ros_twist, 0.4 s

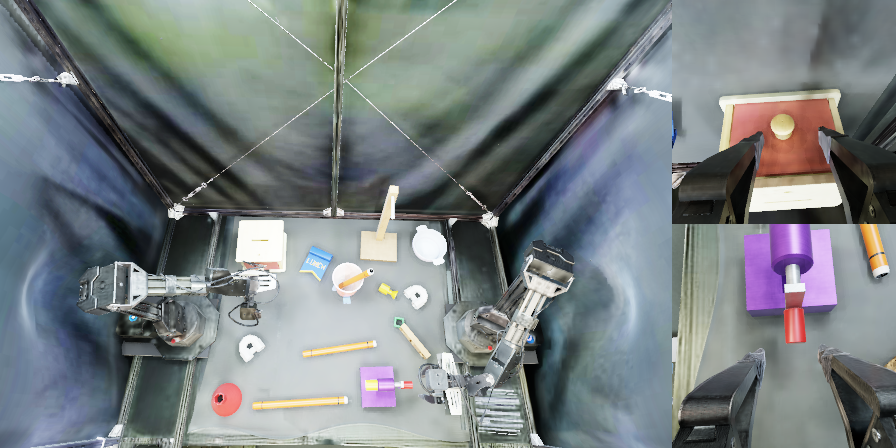R -167 -257 113, -4 64 -77, 100 2 -3, 38. L 161 247 83, 42 4 -91, -4 100 3, 44. Camera -228 11 1225, 45 -1 -89, 2 -100 3

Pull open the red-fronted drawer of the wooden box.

right_twist: {linear: {x: 0.000, y: 0.001, z: 0.001}, angular: {x: 0.00, y: 0.00, z: 0.00}}
right_gripper: {position: 0.038}
left_twist: {linear: {x: 0.002, y: -0.003, z: 0.002}, angular: {x: 0.00, y: 0.00, z: 0.00}}
left_gripper: {position: 0.044}
